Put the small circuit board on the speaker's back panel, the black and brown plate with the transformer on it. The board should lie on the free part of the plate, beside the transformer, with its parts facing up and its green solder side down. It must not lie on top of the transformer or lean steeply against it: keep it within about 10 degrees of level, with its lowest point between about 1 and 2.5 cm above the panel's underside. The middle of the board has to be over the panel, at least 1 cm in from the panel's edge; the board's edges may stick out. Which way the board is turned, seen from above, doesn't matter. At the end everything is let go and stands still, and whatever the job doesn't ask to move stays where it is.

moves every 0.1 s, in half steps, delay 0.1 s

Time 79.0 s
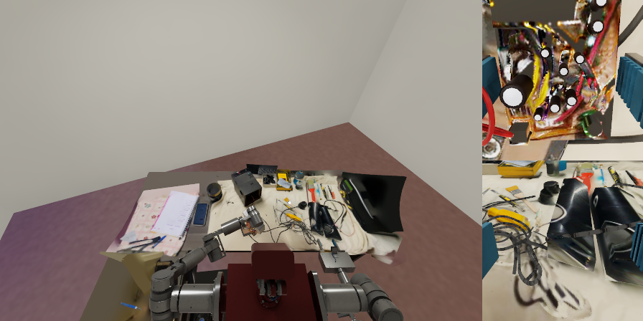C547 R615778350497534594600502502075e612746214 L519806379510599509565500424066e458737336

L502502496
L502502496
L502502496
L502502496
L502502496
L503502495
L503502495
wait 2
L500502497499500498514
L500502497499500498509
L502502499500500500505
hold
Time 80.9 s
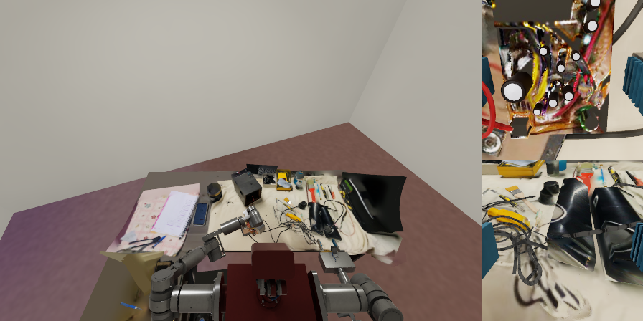C547 R615778350497534594600502502075e612746214 L519803379511599509564500424074e458736337

L500472500
L500472500
L500472500
L500472500
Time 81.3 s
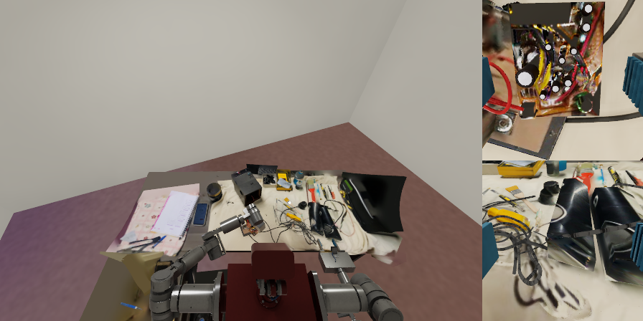C547 R615778350497534594600502502075e612746214 L519798379511599509565500424074e458735338

L500472500
L502472499
L502484499
L500496500
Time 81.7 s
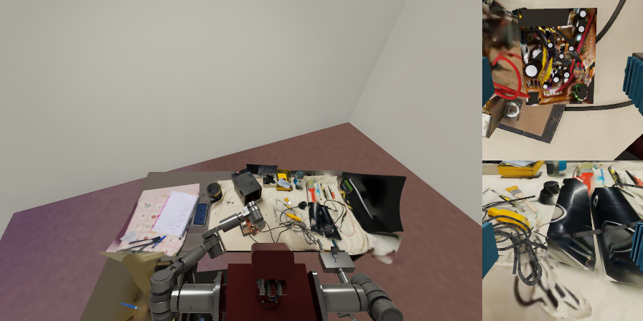C547 R615778350497534594600502502075e612746214 L519793379511599509565500424074e458733338

hold
hold
hold
hold
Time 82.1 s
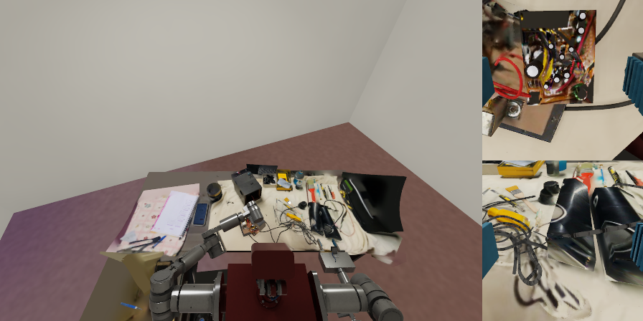C547 R615778350497534594600502502075e612746214 L519792379511599509565500424074e458732339

hold
hold
hold
hold
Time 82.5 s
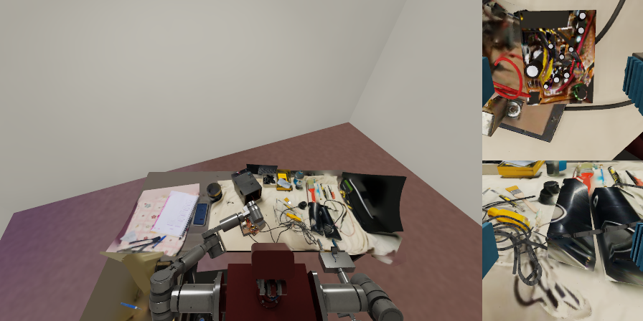C547 R615778350497534594600502502075e612746214 L519792379511599509565500424074e458732339

hold
hold
hold
hold
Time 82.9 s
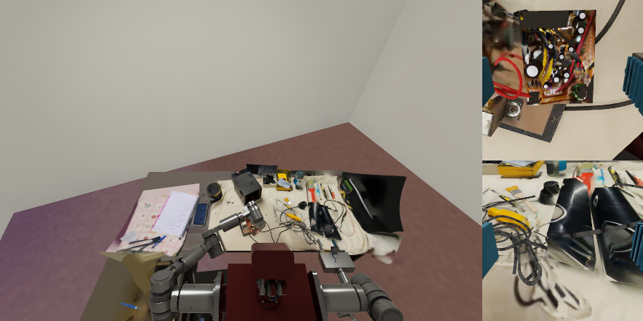C547 R615778350497534594600502502075e612746214 L519792379511599509565500424074e458732339

done
